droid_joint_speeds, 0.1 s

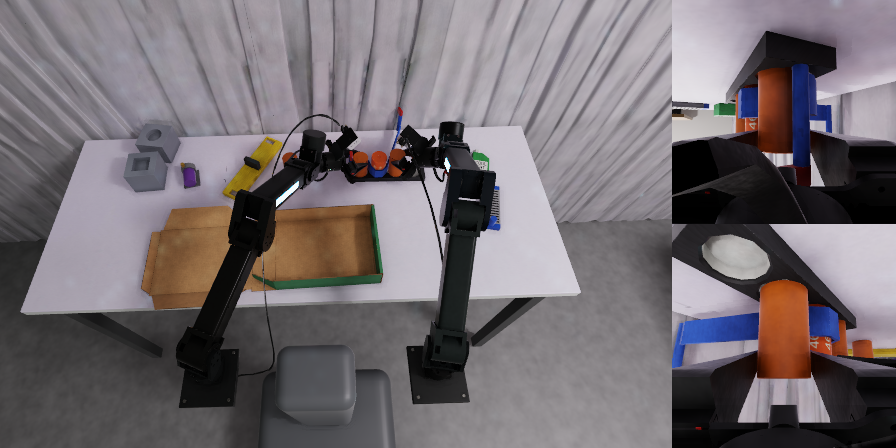R joints -10 150 114 -22 -44 -48, 598 -226 83, 50 62 -60, -79 61 -2, 46. L joints -23 169 138 -1 38 22, 603 -112 74, 39 -83 -39, 91 42 1, 46. Camera -159 -43 1004, 50 1 -87, -1 -100 -2

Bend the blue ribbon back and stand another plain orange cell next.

[-0.02, 0.11, 0.04, 0.07, -0.04, 0.00, 1.00, 0.00, 0.01, 0.01, -0.01, 0.01, 0.02, 1.00]
